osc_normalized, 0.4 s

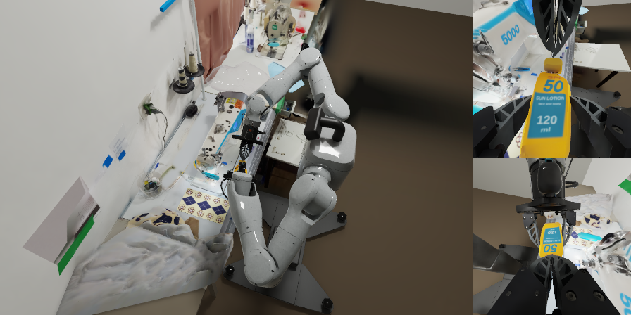R 317 -37 191, 0 71 -70, 99 11 11, 0. L 313 27 137, 22 -64 -74, -97 -21 -11, 59. Camera 98 695 1250, 19 -55 -81, -94 -33 0

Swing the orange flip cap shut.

[0.004, 0.012, -0.036, -0.012, 0.013, -0.001, 1.00, 0.000, 0.000, 0.000, 0.000, 0.000, 0.000, 0.52]
